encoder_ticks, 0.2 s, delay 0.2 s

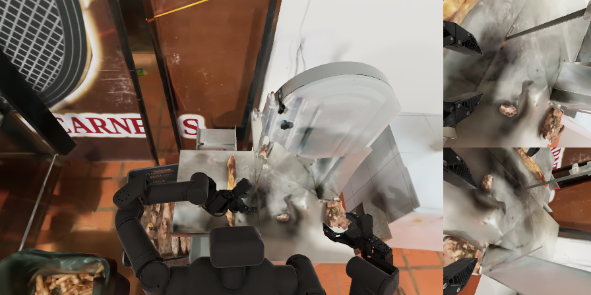R joints 33 -24 -78 -153 -17 72 79, 270 -434 674, 74 31 -60, 40 -92 2, 108. L joints 97 144 98 -124 114 46 38, 358 -105 601, 27 -63 -73, -88 -47 8, 67. Camera -96 40 1735, 55 -1 -83, 1 -100 1
2420,1777,1164,302,1854,2865,2950,108,3152,3689,3162,638,3340,2572,2477,67

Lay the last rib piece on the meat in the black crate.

2420,1777,1164,302,1854,2865,2950,108,3140,3788,3128,578,3258,2574,2445,68
